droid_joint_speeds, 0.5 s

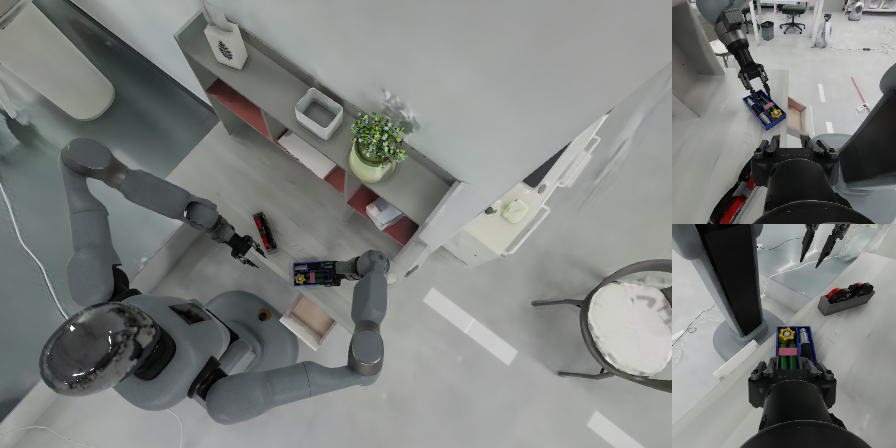R joints 8 54 -84 65 31 29 -67, 399 -148 42, -42 48 -77, 76 65 -1, 41. L joints -33 -35 111 -119 -60 9 15, 307 39 136, 2 -66 -75, -100 -4 1, 41. Camera 288 -314 1611, 20 15 -97, 62 -79 0

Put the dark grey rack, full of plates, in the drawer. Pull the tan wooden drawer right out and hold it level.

[0.19, -0.26, 0.03, 0.52, 0.13, -0.75, 0.25, 0.76, 1.06, -0.38, -0.13, 0.44, 0.46, -0.69, -0.58, 0.61]
